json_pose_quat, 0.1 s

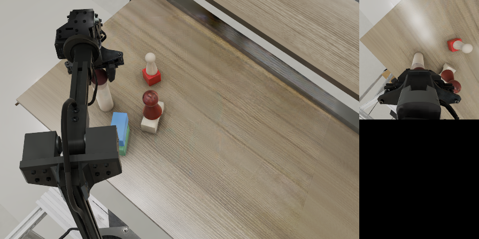R 234 241 123, -1 1 -100, 80 -60 -2, 32. Camera 7 -146 833, 32 27 -91, 65 -76 0
{"arm": {"position": [0.234, 0.241, 0.123], "rotation": [0.006, -0.896, -0.445, 0.005], "gripper": 0.032}}

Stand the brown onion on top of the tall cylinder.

{"arm": {"position": [0.233, 0.245, 0.123], "rotation": [0.010, -0.895, -0.445, -0.002], "gripper": 0.025}}
